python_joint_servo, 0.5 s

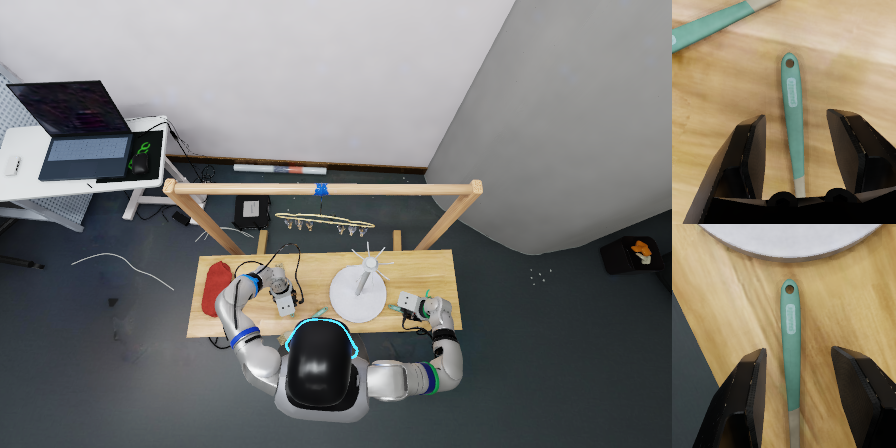R joints -15 -59 20 18 3 1 64, 200 -261 54, 11 40 -91, 96 -30 -1, 39. L joints -81 54 -110 20 5 -38 -46, 197 148 54, -32 -12 -94, -37 93 0, 38. Camera 62 -15 1161, 37 1 -93, 5 -100 1
right.servo_j([-0.258, -1.038, 0.348, 0.315, 0.045, 0.023, 1.117])
right.gripper.move(0.039)
left.servo_j([-1.417, 0.943, -1.921, 0.349, 0.091, -0.658, -0.809])
left.gripper.move(0.038)

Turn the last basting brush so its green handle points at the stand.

left.servo_j([-1.353, 0.867, -1.922, 0.436, 0.148, -0.644, -0.740])
left.gripper.move(0.039)
